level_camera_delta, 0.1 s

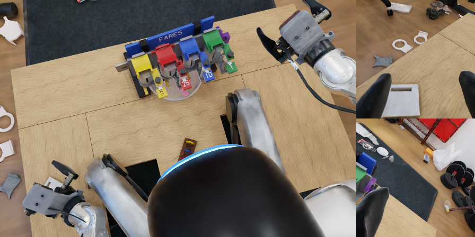R 200 474 317, -43 27 86, 68 -53 51, 85. L -329 700 0, -78 37 50, 52 -6 85, 79. Camera 942, 0 97 22, 100 0 0

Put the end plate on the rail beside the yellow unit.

R500500500500500500501 L509521476491499496501
